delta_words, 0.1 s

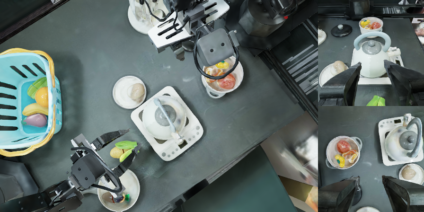R 68 488 190, 16 95 -27, -87 2 -49, 35. L -64 539 -3, 73 33 60, 63 -1 -77, 36. Camera 703, 0 99 14, 100 0 0

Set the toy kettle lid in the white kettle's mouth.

R right 0 tipaway 0 open 1 L up 2 tipaway 0 open 1
